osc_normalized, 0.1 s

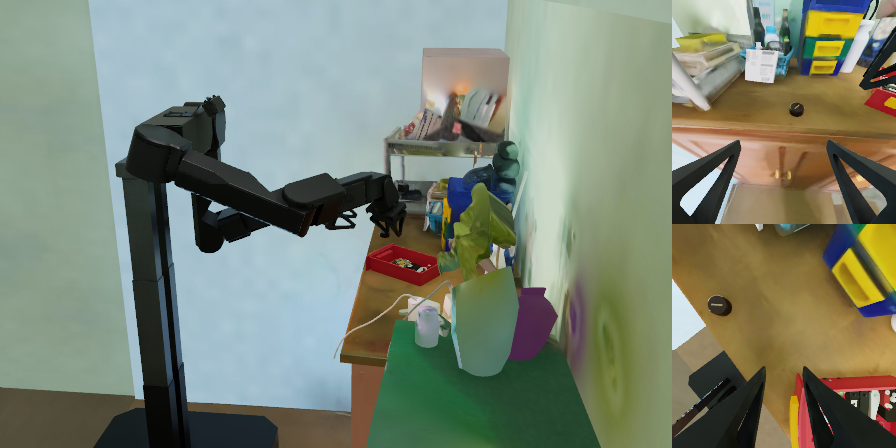R 579 82 66, 25 29 -92, 80 -59 3, 41. L 450 235 41, 94 2 -35, 3 -100 2, 99. Camera 605 -1768 761, -10 93 -34, 99 10 0

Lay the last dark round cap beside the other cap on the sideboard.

[0.023, -0.081, 0.003, -0.020, 0.009, 0.010, 0.15, 0.000, 0.000, 0.000, 0.000, 0.000, 0.000, -0.99]
